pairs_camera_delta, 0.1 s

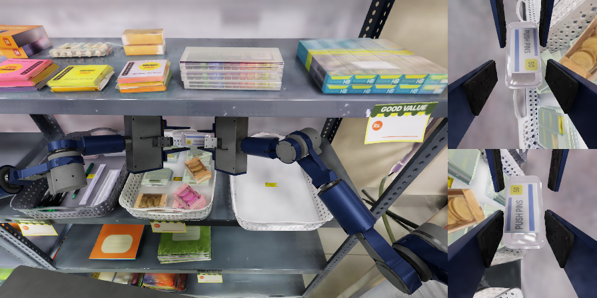R -65 -29 660, -64 -11 76, 1 -99 -13, 44. L -121 -32 655, 67 -10 74, -2 99 15, 57. Base. Head 10 42. Camera 552, 0 -75 -67

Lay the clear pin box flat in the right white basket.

R: position x=+33 y=+4 z=-1 rotation rx=-3.7 ry=+1.8 rz=+7.2 grip=-44 | L: position x=-20 y=+0 z=-8 rotation rx=-3.1 ry=-1.9 rz=-6.3 grip=+1 | base forward=+0 left=+0 turn_left=+0.0
